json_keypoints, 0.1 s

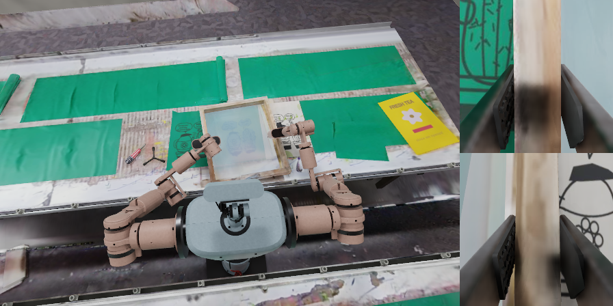R 611 -305 40, 49 5 -87, 10 -100 0, 28. L 562 112 34, 37 3 -93, 10 -100 0, 28. Camera -179 14 1342, 47 -2 -88, -9 -100 -2
{"right": {"points": [552.1, -310.2, 144.2, 608.2, -280.9, 39.5, 612.8, -328.5, 39.6]}, "left": {"points": [517.4, 107.5, 145.3, 564.0, 87.6, 34.0, 559.3, 135.4, 33.8]}}

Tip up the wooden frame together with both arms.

{"right": {"points": [560.3, -304.3, 176.3, 618.5, -292.0, 71.6, 621.0, -311.9, 72.6]}, "left": {"points": [515.5, 111.5, 157.5, 562.2, 101.7, 47.0, 559.7, 121.5, 46.0]}}
